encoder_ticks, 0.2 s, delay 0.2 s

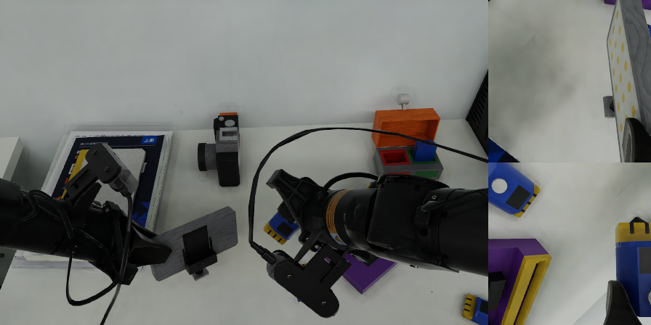R joints 49 93 -57 -37 23 -69, 312 -20 142, 57 31 -76, 36 74 57, 33. L joints 0 82 -43 -55 53 86, 275 158 134, 22 -65 -73, -80 -55 24, 14. Camera 6 29 581, 67 3 -74, 0 -100 -4
2607,3101,1404,1627,2305,1267,33,2051,2982,1558,1419,2655,3023,14

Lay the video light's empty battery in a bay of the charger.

2545,3086,1448,1747,2290,1352,22,2051,2982,1558,1419,2655,3023,0
